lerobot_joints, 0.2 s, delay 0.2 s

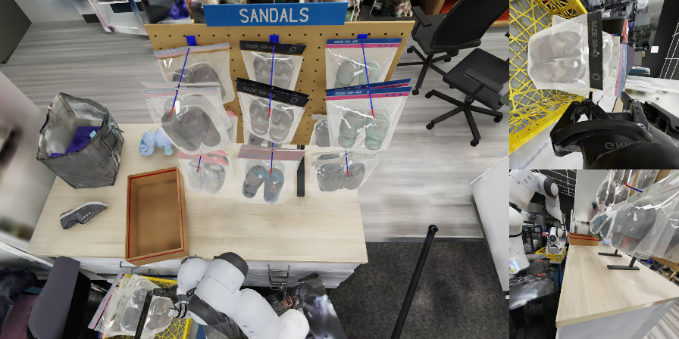R joints 22 30 18 -136 150 133 -93, 384 455 -41, 34 83 -43, 15 40 90, 67. Camera 10 -1 1447, 48 -12 -87, -35 -94 -6
{"j1.pos": 22.1, "j2.pos": 30.5, "j3.pos": 18.4, "j4.pos": -136.3, "j5.pos": 150.3, "j6.pos": 133.1, "j7.pos": -93.1, "grip.pos": 77}

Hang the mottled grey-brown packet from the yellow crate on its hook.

{"j1.pos": 24.3, "j2.pos": 34.0, "j3.pos": 17.9, "j4.pos": -134.5, "j5.pos": 153.2, "j6.pos": 133.9, "j7.pos": -96.6, "grip.pos": 77}
